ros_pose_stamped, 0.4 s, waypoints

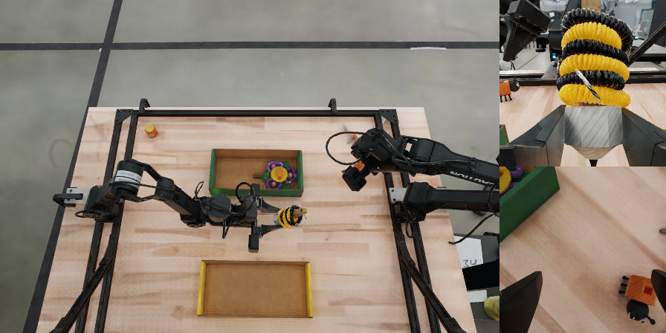R 120 -291 130, 36 36 -86, 70 -71 0, 80. L -46 -69 120, -3 -100 -4, -100 3 0, 36. Camera -301 6 1047, 41 1 -91, 0 -100 -1
right_pose: {position: {x: 0.1196, y: -0.2912, z: 0.1298}, orientation: {x: -0.892, y: -0.367, z: -0.245, w: 0.101}}
right_gripper: {position: 0.0797}
left_pose: {position: {x: -0.0465, y: -0.0690, z: 0.1200}, orientation: {x: 0.501, y: -0.518, z: 0.484, w: 0.497}}
left_gripper: {position: 0.0358}

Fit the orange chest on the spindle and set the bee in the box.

right_pose: {position: {x: 0.1384, y: -0.3558, z: 0.0677}, orientation: {x: -0.936, y: -0.236, z: -0.255, w: 0.063}}
right_gripper: {position: 0.0804}
left_pose: {position: {x: -0.0463, y: -0.0691, z: 0.1202}, orientation: {x: 0.501, y: -0.518, z: 0.484, w: 0.497}}
left_gripper: {position: 0.0000}
